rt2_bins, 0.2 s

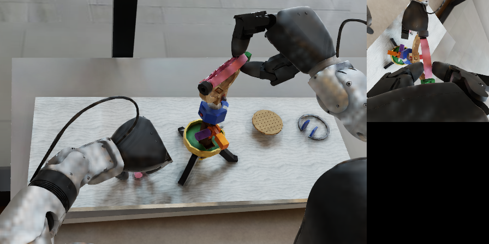R 343 11 316, 20 59 -78, 63 53 56, 11, tips -18 90 121, -16 109 113, -53 60 56. L 311 148 70, 28 4 -96, 26 -96 3, 28, tips 2 64 128, 2 99 131, 42 40 58. Camera -135 202 780, 61 -16 -78, -8 -99 14

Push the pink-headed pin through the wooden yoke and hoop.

0 128 128 128 128 128 128 255 128 128 128 128 128 128 128 128 128 126 128 135 130 128 129 162 128 128 128 128 128 128 128 128 128
